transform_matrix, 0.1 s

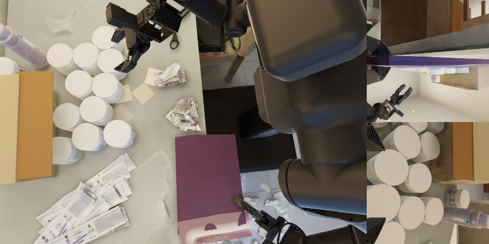R 460 -198 195, 75 9 -65, 9 -100 -3, 101. L 59 331 18, 76 -65 0, 0 0 100, 10. Camera 249 165 880, -1 -17 -99, -100 7 0
right matrix: 0.653 0.087 0.752 0.460 0.031 -0.996 0.088 -0.198 0.756 -0.035 -0.653 0.195; gripper: 0.101
left matrix: 0.652 0.004 0.758 0.059 0.758 0.000 -0.652 0.331 -0.003 1.000 -0.003 0.018; gripper: 0.010

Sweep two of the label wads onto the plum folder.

right matrix: 0.710 0.030 0.704 0.445 -0.019 -0.998 0.062 -0.187 0.704 -0.057 -0.708 0.186; gripper: 0.093
left matrix: 0.652 0.001 0.758 0.027 0.758 -0.001 -0.652 0.331 0.000 1.000 -0.001 0.019; gripper: 0.000
